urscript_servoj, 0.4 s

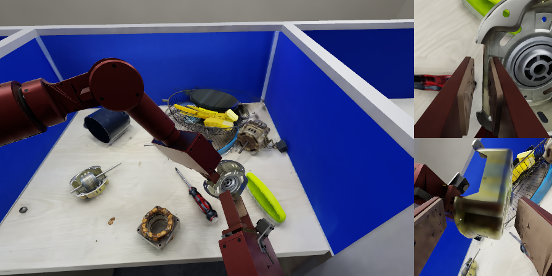R joints 142 -99 -129 -93 99 -23 -50, 624 -50 149, 95 28 12, 25 -50 -83, 49. L joints -50 92 -1 -58 -114 65 -16, 698 -11 128, -5 -56 -83, -62 -63 46, 9. Base. Camera 432 0 514, 71 0 -70, 0 -100 0
servoj([2.4737, -1.7269, -2.2434, -1.6190, 1.7341, -0.3989, -0.8716]) # right
rq_move(86) # right
servoj([-0.8680, 1.6054, -0.0088, -1.0050, -1.9935, 1.1393, -0.2814]) # left
rq_move(224) # left
set_base([0.000, 0.000, 0.0000])

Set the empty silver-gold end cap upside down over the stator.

servoj([2.4937, -1.7202, -2.2631, -1.6163, 1.7619, -0.4276, -0.8797]) # right
rq_move(255) # right
servoj([-0.8674, 1.6054, -0.0084, -1.0049, -1.9938, 1.1438, -0.2807]) # left
rq_move(255) # left
set_base([0.000, 0.000, 0.0004])
